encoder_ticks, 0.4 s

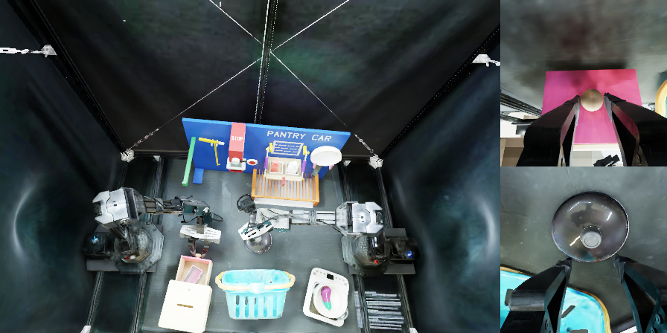R joints -7 24 -4 1 71 54, 44 -17 88, -1 -1 -100, 49 -87 0, 43. L joints 20 6 41 -34 66 -44, -34 215 61, -58 9 -81, -13 -99 -1, 23. Camera -231 66 1244, 45 -4 -89, 1 -100 5
1967,2319,1997,2062,2851,2666,43,2277,2115,2510,1665,2803,1552,23

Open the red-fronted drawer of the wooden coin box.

1967,2319,1997,2062,2851,2666,43,2281,2113,2503,1674,2803,1551,36
